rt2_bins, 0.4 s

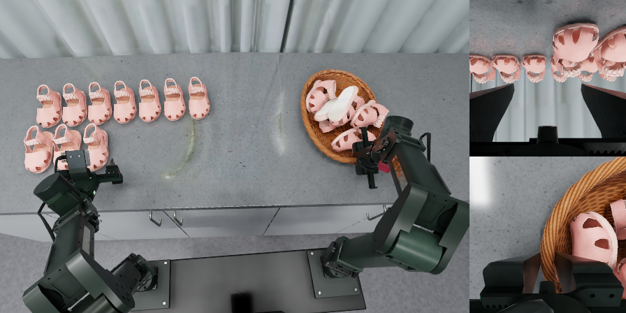R 290 -372 57, 32 -1 -95, 95 4 32, 19. L 308 387 98, 86 6 -50, -6 100 2, 83. Camera -23 17 823, 41 -3 -91, -7 -100 0

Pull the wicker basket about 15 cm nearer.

0 114 128 128 128 127 129 236 127 125 131 128 128 128 0
